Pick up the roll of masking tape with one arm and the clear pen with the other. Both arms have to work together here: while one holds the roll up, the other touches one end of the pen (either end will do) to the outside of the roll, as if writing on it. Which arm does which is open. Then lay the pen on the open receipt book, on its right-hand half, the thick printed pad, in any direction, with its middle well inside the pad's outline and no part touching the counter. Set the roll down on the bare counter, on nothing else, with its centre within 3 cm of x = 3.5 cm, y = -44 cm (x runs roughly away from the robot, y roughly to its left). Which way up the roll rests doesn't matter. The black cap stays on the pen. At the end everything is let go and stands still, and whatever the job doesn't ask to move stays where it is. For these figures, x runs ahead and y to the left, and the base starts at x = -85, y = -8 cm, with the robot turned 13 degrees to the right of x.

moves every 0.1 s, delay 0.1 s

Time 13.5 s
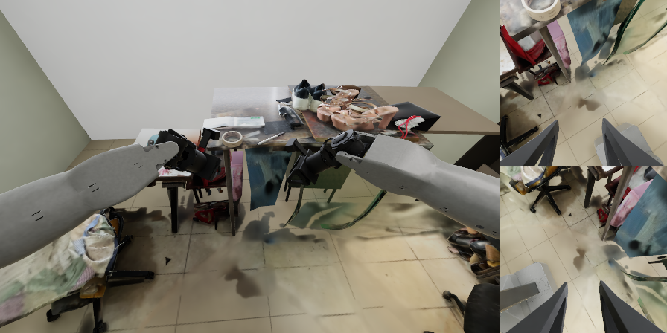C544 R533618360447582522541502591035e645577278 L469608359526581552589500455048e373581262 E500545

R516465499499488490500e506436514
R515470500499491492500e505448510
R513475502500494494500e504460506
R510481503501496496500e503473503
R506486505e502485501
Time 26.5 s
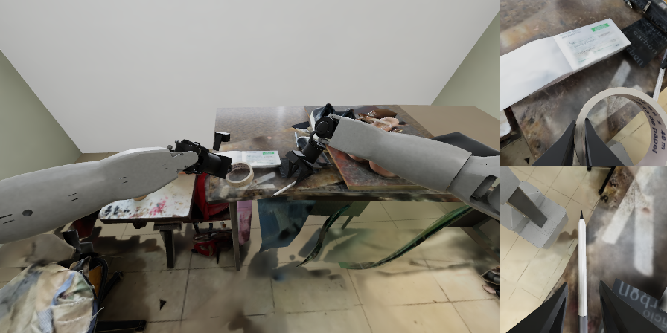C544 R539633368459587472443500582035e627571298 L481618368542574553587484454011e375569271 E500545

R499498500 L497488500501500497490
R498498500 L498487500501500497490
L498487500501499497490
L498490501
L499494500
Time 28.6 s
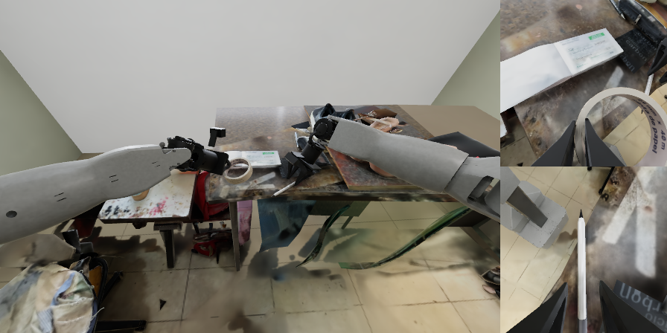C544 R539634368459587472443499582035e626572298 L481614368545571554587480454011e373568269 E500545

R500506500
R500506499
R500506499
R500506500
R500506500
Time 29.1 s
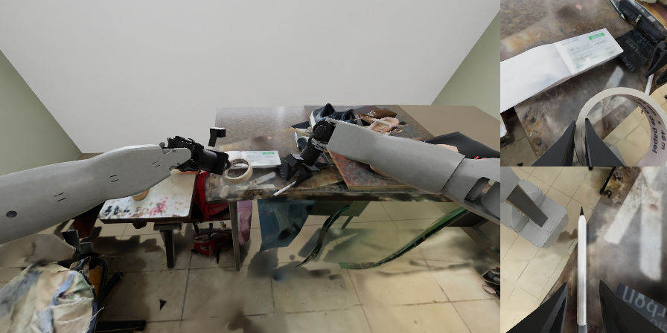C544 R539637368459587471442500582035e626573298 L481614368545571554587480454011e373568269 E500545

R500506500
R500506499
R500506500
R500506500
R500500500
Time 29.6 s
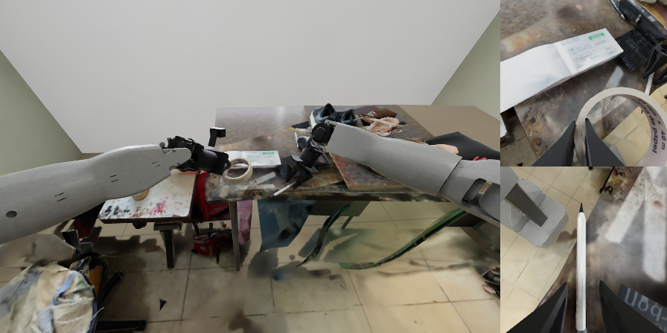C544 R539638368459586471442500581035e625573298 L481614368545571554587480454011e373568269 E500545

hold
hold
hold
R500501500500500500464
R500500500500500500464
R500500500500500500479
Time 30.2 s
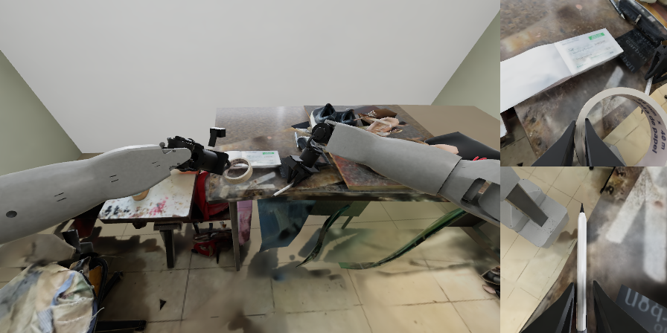C544 R538638368459586471442500581007e625573298 L481614368545571554587480454011e373568269 E500545

R500500500500500500494
R500500500500500500494
R500499500500500500494
R500484500
R501470500
R501471500
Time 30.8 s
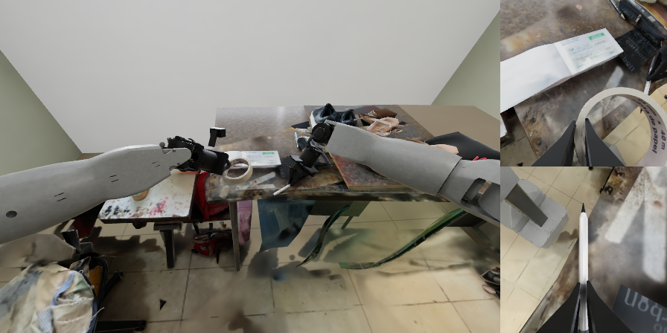C544 R538637366461587470441502581007e626572298 L481614368545571554587480454011e373568269 E500545

R501466502502507497494
R501460503504513493494
R502468502503509495494
R500467503503509495494
R499463503504513493494
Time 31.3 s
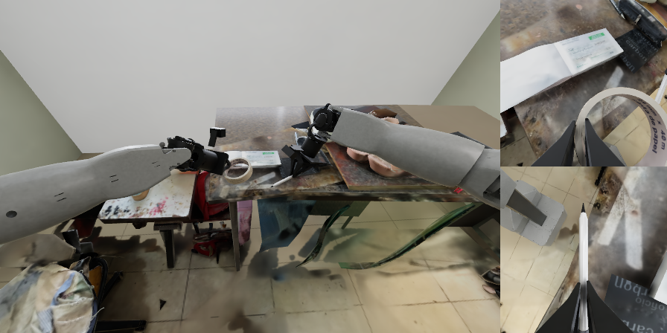C544 R538623368464591479455502589007e629565298 L481614368545571554587480454011e373568269 E500545

R499470500503509495494
R496470501503508496494
R496471504503510495494
R495471503503509495494
R496478501502505498494
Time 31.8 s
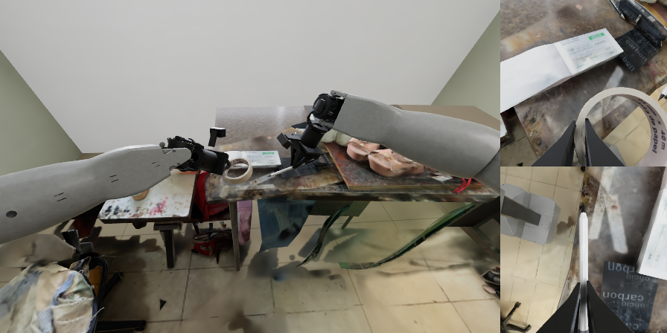C544 R537612368471595489472503596007e630559298 L481614368545571554587480454011e373568269 E500545

R496482501502503498494 L504498500
R495485501501503498494 L508498500
R494485501501503498494 L510498500
R493487500 L511497500
R494486500501502499494 L510497500
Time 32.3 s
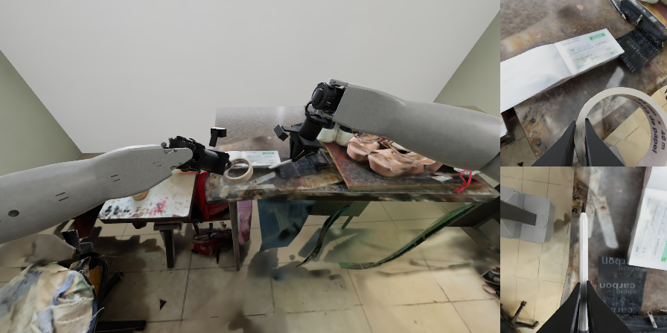C544 R535606369473596493477501597007e629555299 L482614368545571554587480455011e374568270 E500545

R496487500 L508497500
R496488500501502499494 L508497500500501499490
R496488500501502499494 L508497500
R496490499 L507497500
R497493499 L505497500
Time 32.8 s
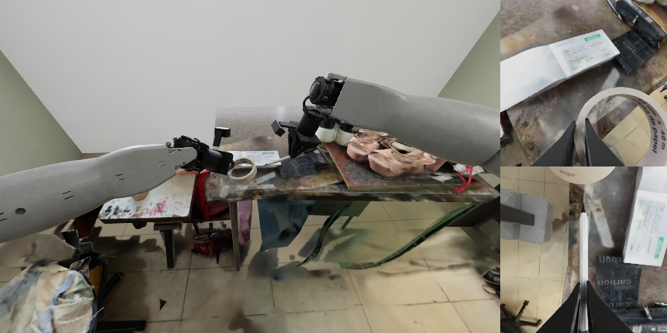C544 R533603369475597495481500598007e628554300 L485613368545571554586480454011e375569271 E500545

R499495500 L504498500
R499496500 L503498500
R499495499 L503497500
R499496499 L502498500
R500497500 L501498500
R500498500
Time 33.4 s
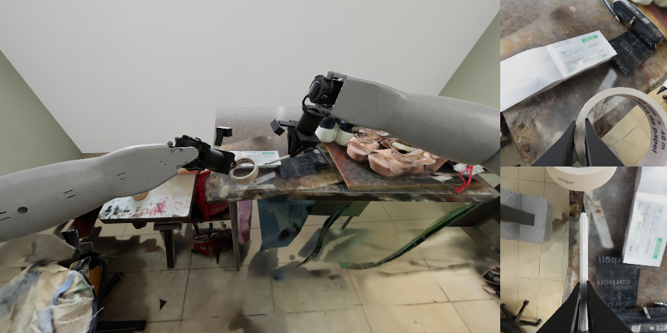C544 R533603369475597495480500598007e628553300 L485613368546571554586480453011e375569272 E500545

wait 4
R497499499
R494498498
R492498498
R492499498
R492500498
R493500498
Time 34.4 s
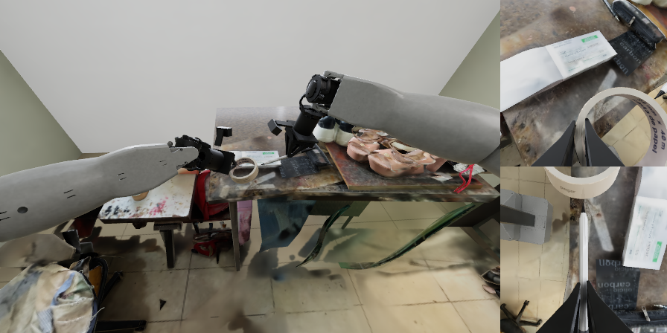C544 R531602368475597495480500598007e627553301 L485613368546571554586480453011e375569272 E500545

R493500498
R493500499
R494501499
R494501499
R495501499
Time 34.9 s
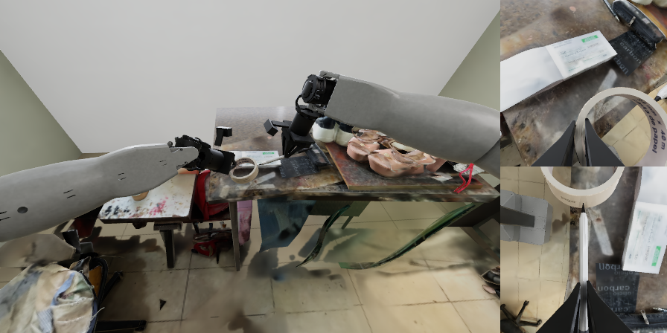C544 R528602368475597495481500598007e625553302 L485613368545571554586480454011e375569272 E500545

R494501499
R492501499
R491501498
R500500500
R500500500500500500494 L502499499
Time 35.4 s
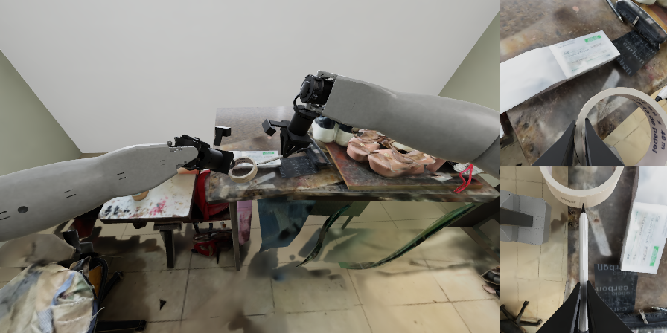C544 R527602369476597496481499598007e625553302 L484613369544571554587481454011e375569272 E500545

L502499499
L501499499
hold
R508500511499499501494
R517499523499499503494
R514499520
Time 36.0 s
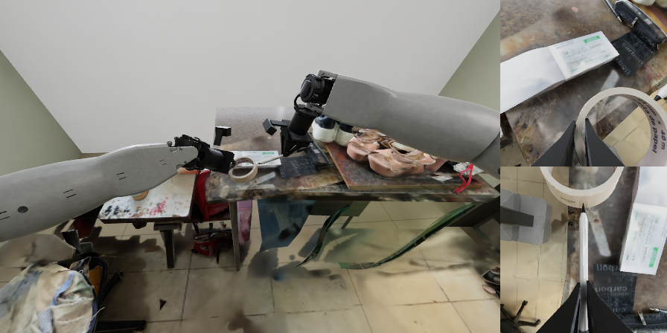C544 R529602372474596495479499598007e623554303 L485613368546570554586479453011e375569272 E500545

R502506521499500503494 L498500501
R489511525499497505494 L498500501
R485515531498497506494
R483517530498498506494
R482516530498498506494
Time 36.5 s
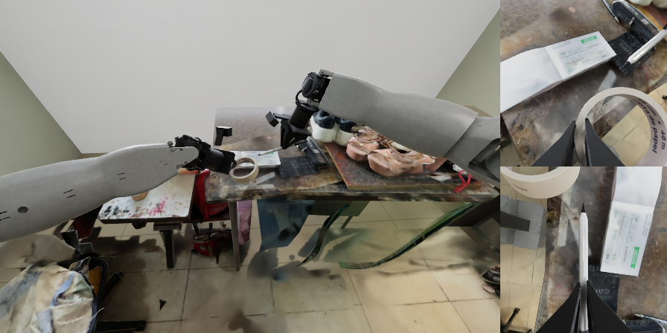C544 R527607385466594492477500597007e615557307 L485613368546571554586480454011e375569272 E500545

R482515530498497506494
R482517529498497507494
R481520527498497507494
R482522526498498506494
R485528520498498504494
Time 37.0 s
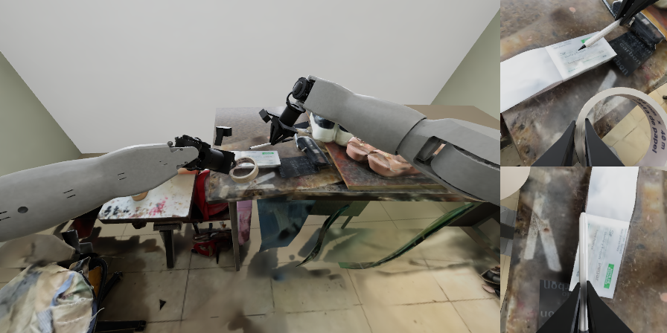C544 R519615400456589489473499596007e599564313 L485613368546571554586480454011e375569272 E500545

R487532514498498504494
R490534510498498503494
R494535505
R497536502
R499526500
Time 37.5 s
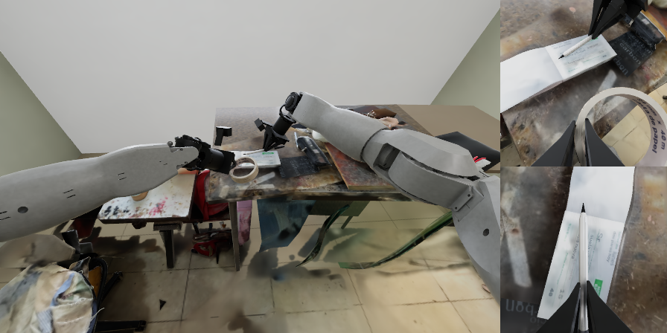C544 R514630405452587485470499595007e586571315 L485613368546571554586480454011e375569272 E500545

R500518500
R501510500
R501506501
R501503500500500500522
R501502500500500500522
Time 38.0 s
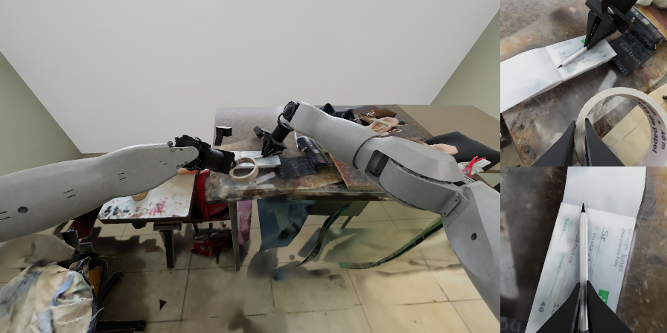C544 R514635405452586485470500596010e583574314 L485613368546571554586480454011e375569272 E500545

R501501500500500500517
R502500500
R502488500
R502476499
R506460498
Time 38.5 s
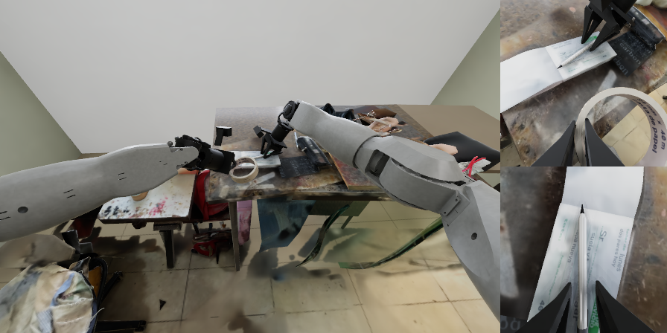C544 R513634404452586484470501595027e585572314 L485613368546571554586480454011e375569272 E500545

R512448500
R521441500
R524442498
R519465498
R510487501
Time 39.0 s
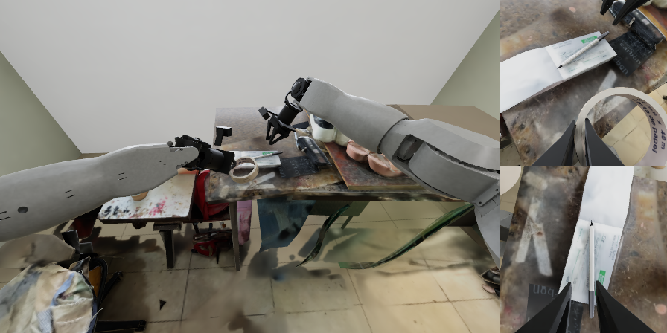C544 R520609403453587485470500595027e594564314 L485613368546571554586480454011e375569272 E500545

R502498500
R499504498
R499503498
hold
hold
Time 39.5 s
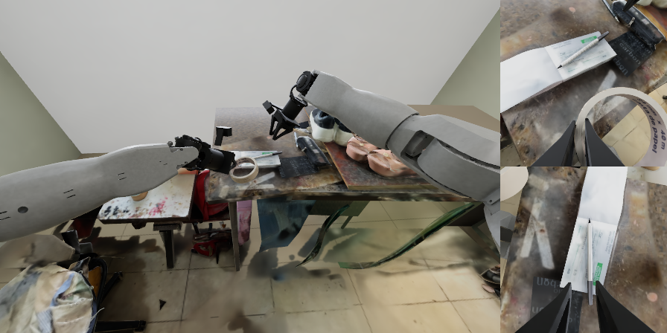C544 R521609403452586486470499596027e597562314 L485613368546571554586480454011e377569273 E500545

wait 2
R511489500500502500500 L513501503500501502490
R523480499500504501500 L526502506500502503490
R523479500500503501500 L529500503500503502490
R531479502500504501500 L530500504500503503490
R533475503501505501500 L531501506500502504490
R533472501501505502500 L534502509500502505490
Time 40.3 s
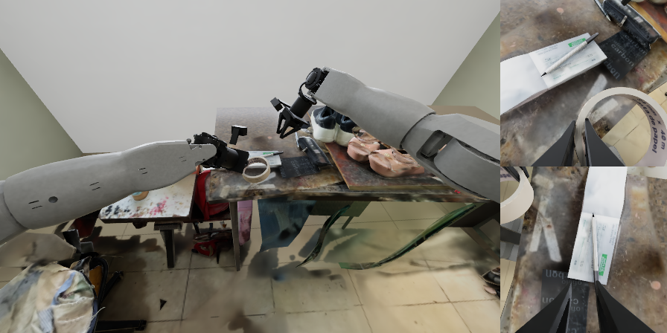C544 R530603401451586487475501597027e604560311 L497614371542573553586485452011e384570282 E500545

R523480502501503501500 L527500503500502502490
R525484501500503501500 L526499503500502502490
R530484500500504501500e520487491 L527501506499502504490
R534481499500504502500e524486490 L532502509500502505490
R528484502501503500500 L527499504500503502490
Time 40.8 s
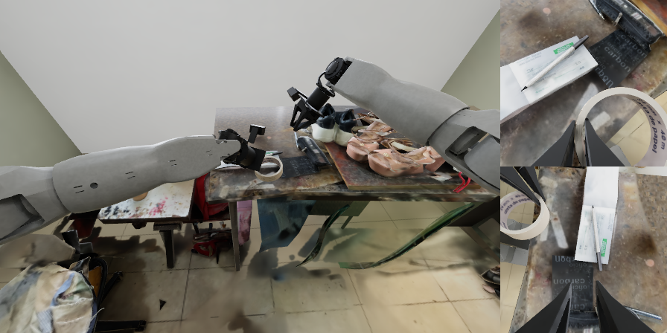C544 R542596401448585488480501598027e614557308 L510615375539577551586490450011e395571292 E500545

R529487502501504501500 L526499503500502503490
R533490500501504501500 L527502505500502504490
R537490499500504502500 L533502508500502505490
R528492500500503501500 L526499503500503502490e522488517
R529493501500503501500 L526499503500502503490e523486516
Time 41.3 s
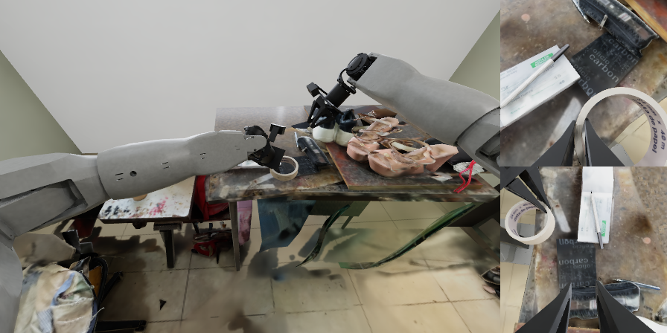C544 R557593401446584492487501599027e622554304 L524617376537579549584494446011e408571300 E500545

R533493500501504501500 L526498509500501504490
R539492500501504502500 L532497512501502505490
R528493500501503501500 L528497503501503502490
R527495500500503501500e512491492 L527501503500502501490
R529495500500503501500e512491492 L530506505500501502490e530496512
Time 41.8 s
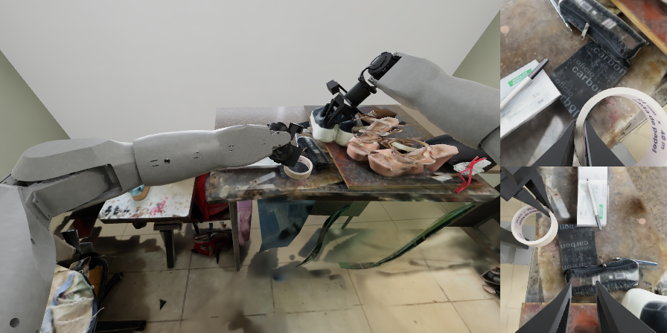C544 R570591401444582495492501600027e628554300 L536617378535581548583498444011e420568307 E500545

R531491501501503501500 L530508509e533496512
R520492502 L533514504
R511495501 L529520504
R503495501 L522523503
R500496501 L511529502
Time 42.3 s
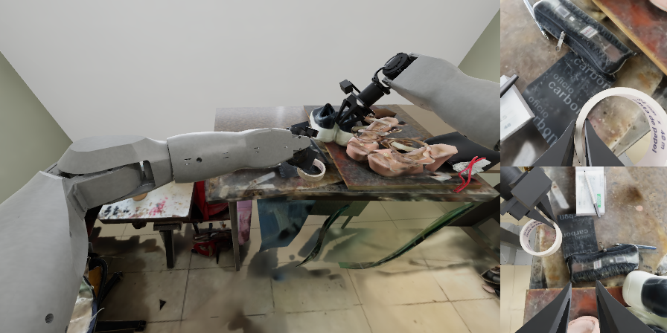C544 R578591401443582496495501600027e632552297 L550625382533581548583499444011e432571311 E500545

R499496501 L504532500
R499495501e501492500 L500525501e504520495
R500496500e501492499 L498517501e502518495
R500495501 L499511499
L498506500
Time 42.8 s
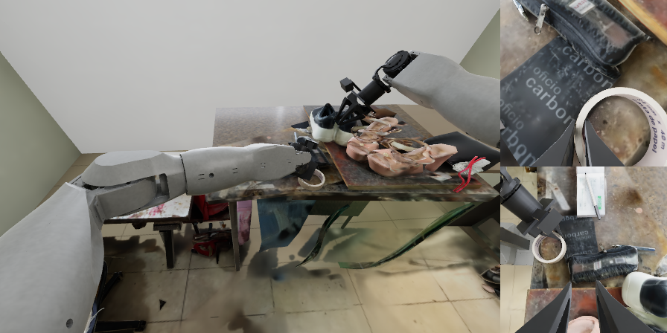C544 R577588401443582497494500600027e632551297 L551635382533582547583499444011e436577310 E500545

L498503502500500501526
L498502502500500501526
L498501501500500501521
hold
L499491500
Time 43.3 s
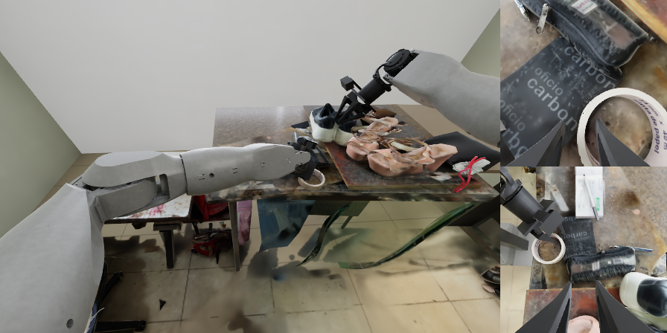C544 R577588402443582497495500600027e632551297 L550636382533582547583499444035e436577310 E500545

L499480500
L497469498e493489501
L497459497
L496467499
L491471496
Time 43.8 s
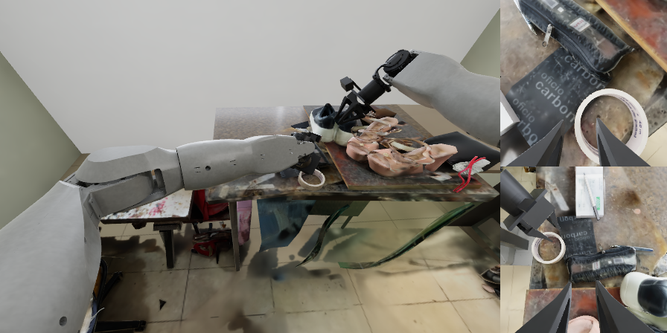C544 R578589401443582497494500600027e632551297 L551623381533582547582499443035e434573311 E500545

L490471492e485475502
L490473489e484472502
L492477498
L493480499
L493485495
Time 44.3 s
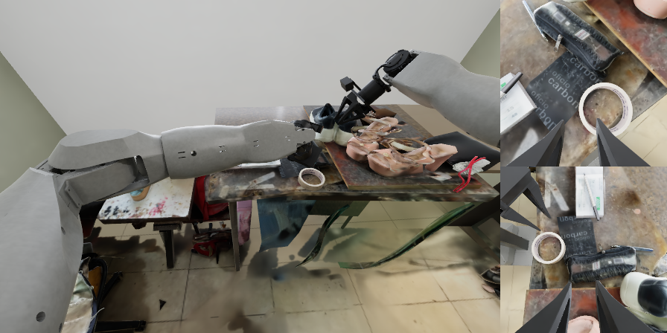C544 R578589401443582497494500600027e632551297 L547613378532582548583500443035e429565311 E500545

L493487493e490484500
L494489495e492483500
L494487498
L496488498
L496491497
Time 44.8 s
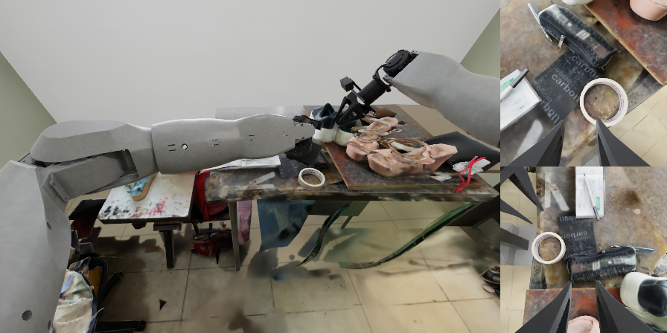C544 R578589401443582497494500600027e632551297 L545610374532582547582500443035e427561311 E500545

L496491497
L495491497
L496492499
L497495501e497490500
L498497501e498491500
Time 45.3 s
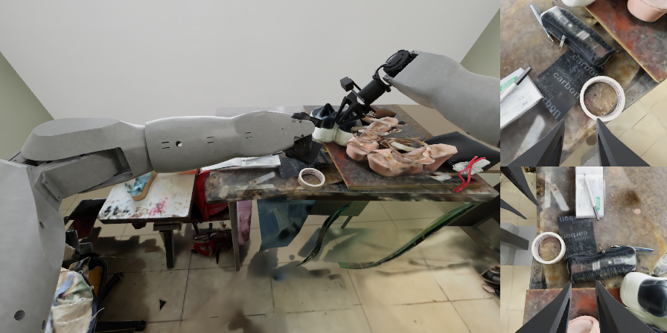C544 R578589401443582497494500600027e632551297 L544607373532582547583500444035e425559311 E500545

L498496502
L499497501
L499498500
hold
hold
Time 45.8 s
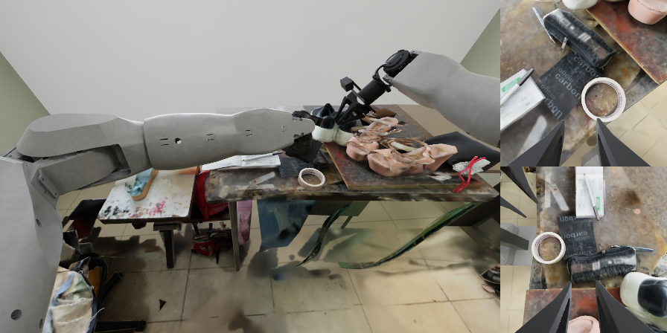C544 R578589401443582497494500600027e632551297 L544606373532582548583500444035e425558311 E500545

hold
hold
hold
hold
hold
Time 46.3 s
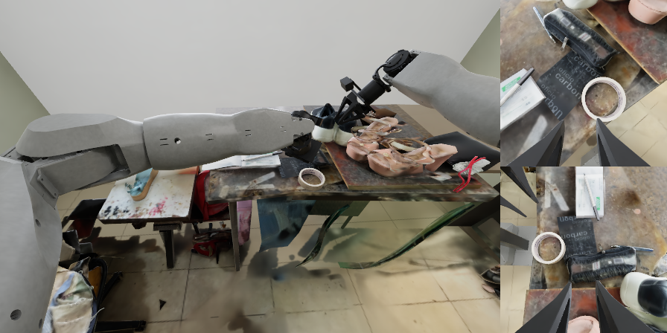C544 R578589401443582497494500600027e632551297 L544606373532582548583500444035e425558311 E500545

hold
hold
hold
hold
hold
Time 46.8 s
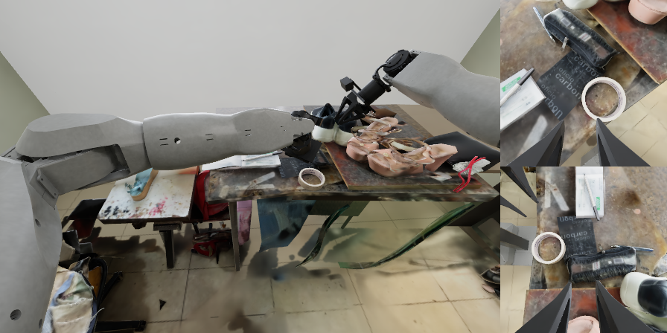C544 R578589401443582497494500600027e632551297 L544606374532582548583500444035e425558311 E500545

done
